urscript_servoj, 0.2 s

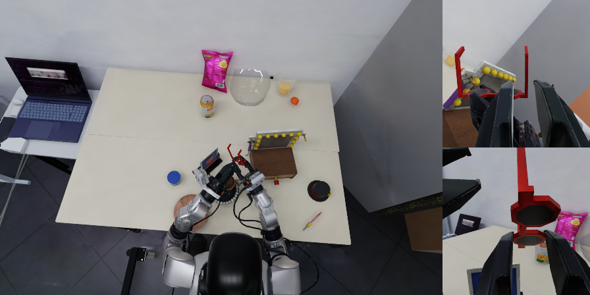R joints -22 -7 13 -18 16 12 14, 353 -5 224, 75 60 30, 63 -78 -1, 26. L joints -22 18 -7 -42 -82 26 24, 310 17 273, 78 -57 26, -56 -46 68, 17. Camera 56 42 1001, 40 2 -92, 7 -100 1
servoj([-0.3842, -0.1157, 0.2205, -0.3212, 0.2784, 0.2032, 0.2469]) # right
rq_move(174) # right
servoj([-0.3896, 0.3060, -0.1224, -0.7258, -1.4281, 0.4498, 0.4262]) # left
rq_move(202) # left

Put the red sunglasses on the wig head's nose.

rq_move(255) # right
servoj([-0.3069, 0.3865, -0.0256, -0.7792, -1.5266, 0.4679, 0.3765]) # left
rq_move(197) # left
